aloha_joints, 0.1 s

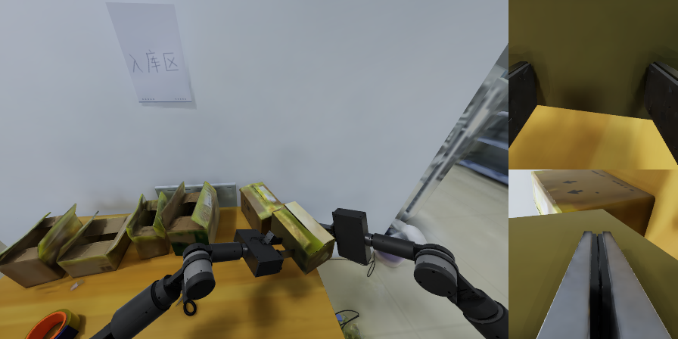R joints 114 -64 60 107 45 -49 -93, 555 -239 172, 64 64 -42, -38 -22 -90, 0. L joints -103 -103 149 -97 -12 50 -9, 483 -106 153, 34 -84 -42, -85 -47 26, 57. Torso joints 490. Base. Head 0 32. Camera 143 1 680, 85 0 -53, 0 -100 0
[-1.789, -1.800, 2.605, -1.700, -0.206, 0.875, -0.162, 0.66, 1.998, -1.125, 1.044, 1.866, 0.794, -0.852, -1.615, 0.00, 0.490, 0.000, 0.000, 0.000, 0.000, 0.556]

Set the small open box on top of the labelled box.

[-1.789, -1.800, 2.605, -1.700, -0.206, 0.875, -0.162, 0.65, 1.997, -1.127, 1.042, 1.869, 0.799, -0.854, -1.612, 0.00, 0.490, 0.000, 0.000, 0.000, 0.000, 0.556]
